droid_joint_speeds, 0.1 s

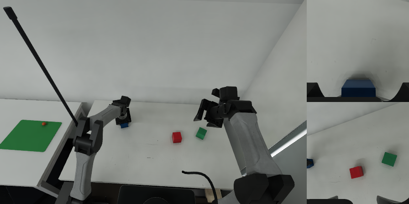R joints 1 92 100 -64 -14 18, 358 -239 260, 53 25 -81, -11 -93 -36, 74. L joints -13 130 102 -38 -15 -27, 489 212 22, 43 16 -89, 31 -95 -2, 46. Camera -85 -8 853, 69 2 -72, 5 -100 2

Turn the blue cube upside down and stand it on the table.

[0.02, 0.33, 0.34, -0.28, -0.36, 0.27, 0.00, 0.01, -0.18, 0.14, -0.24, 0.05, 0.00, 1.00]
